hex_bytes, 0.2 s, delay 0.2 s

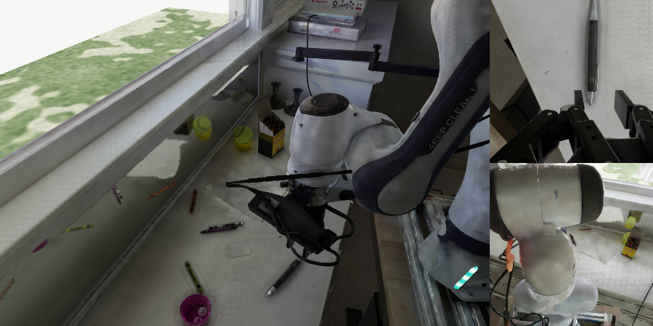R 115 572 424, 0 100 0, -73 0 68, 37. Camera 645, 0 63 78, 100 0 0

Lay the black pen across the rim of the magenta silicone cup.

8617FC8C0800800800947
